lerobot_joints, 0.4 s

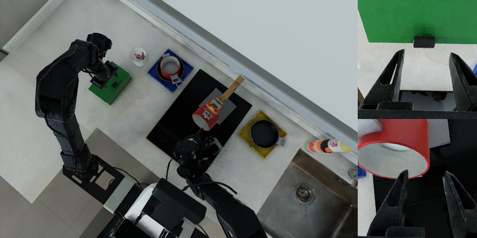R joints 61 116 -64 -20 -54 56, 342 0 136, 79 4 -61, -25 -89 -38, 39. L joints 24 103 -80 50 -8 -66, 315 445 123, 1 -1 -100, 100 -3 1, 48. Camera 235 47 900, 14 9 -99, 56 -83 0
{"right_j1.pos": 61.2, "right_j2.pos": 116.3, "right_j3.pos": -64.4, "right_j4.pos": -20.3, "right_j5.pos": -54.1, "right_j6.pos": 55.9, "right_grip.pos": 39, "left_j1.pos": 24.1, "left_j2.pos": 103.0, "left_j3.pos": -80.0, "left_j4.pos": 49.9, "left_j5.pos": -7.9, "left_j6.pos": -65.7, "left_grip.pos": 48}

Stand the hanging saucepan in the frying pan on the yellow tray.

{"right_j1.pos": 58.0, "right_j2.pos": 114.4, "right_j3.pos": -59.0, "right_j4.pos": -27.4, "right_j5.pos": -46.3, "right_j6.pos": 58.0, "right_grip.pos": 40, "left_j1.pos": 24.1, "left_j2.pos": 102.9, "left_j3.pos": -79.1, "left_j4.pos": 48.9, "left_j5.pos": -7.9, "left_j6.pos": -65.8, "left_grip.pos": 48}
